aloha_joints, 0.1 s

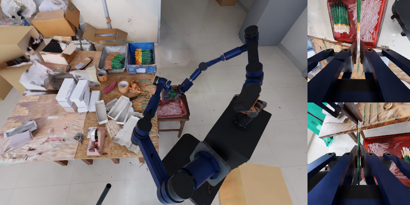R joints -22 14 -110 140 26 -36, 424 -190 87, 20 68 -70, 72 -59 -37, 5. L joints -12 95 -45 84 -62 -118, 487 -100 86, 29 -24 -93, -71 59 -38, 6. Camera 23 523 1077, 41 -44 -80, -74 -67 -1
[-0.203, 1.650, -0.790, 1.466, -1.077, -2.058, 0.08, -0.380, 0.253, -1.912, 2.449, 0.461, -0.632, 0.07]

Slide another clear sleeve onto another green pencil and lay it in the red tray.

[-0.205, 1.662, -0.776, 1.461, -1.083, -2.056, 0.04, -0.380, 0.253, -1.912, 2.449, 0.460, -0.632, 0.02]
